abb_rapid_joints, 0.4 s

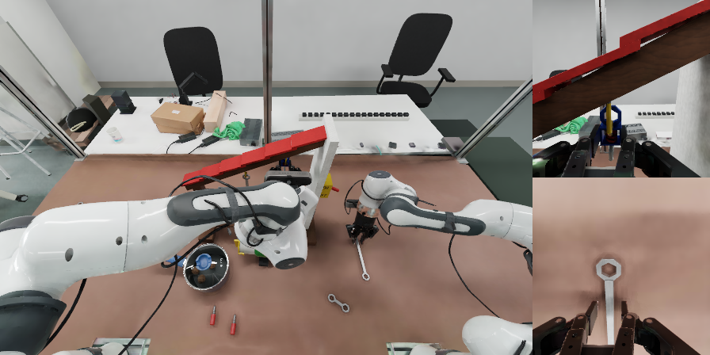R joints -61 78 77 -122 -69 96 57, 433 -412 21, -34 0 -94, -2 -100 0, 31. L joints -42 26 -22 -96 106 115 -120, 556 -62 400, 99 -3 -13, -3 -100 1, 28. Camera 69 1 930, 63 0 -78, 0 -100 0
T_ROB_R: MoveAbsJ [-60.8,77.8,77.0,-121.8,-69.4,96.0,57.0], vmax, fine, tool0;
T_ROB_R: g_MoveTo 31.4;
T_ROB_L: MoveAbsJ [-41.6,26.4,-21.8,-96.1,105.8,114.9,-120.4], vmax, fine, tool0;
T_ROB_L: g_MoveTo 27.6;

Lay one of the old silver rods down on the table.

T_ROB_R: MoveAbsJ [-60.6,77.4,78.9,-120.7,-67.6,94.5,56.7], vmax, fine, tool0;
T_ROB_R: g_MoveTo 31.8;
T_ROB_L: MoveAbsJ [-41.6,27.0,-21.9,-95.4,105.0,114.6,-119.4], vmax, fine, tool0;
T_ROB_L: g_MoveTo 0.0;
